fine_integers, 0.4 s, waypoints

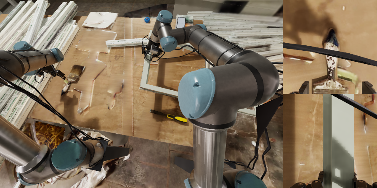R 670 106 188, 0 30 -96, -1 96 29, 44. L 470 780 114, 0 0 -100, 14 99 0, 87. Camera 73 8 859, 41 14 -90, 16 -98 -8
67022,10613,18828,-222,31051,4685,4436,46973,77986,11434,-2240,-31303,-32,8679

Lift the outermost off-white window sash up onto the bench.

66044,20208,6409,-531,31410,1167,438,46976,77995,11412,-2244,-31306,-37,8718
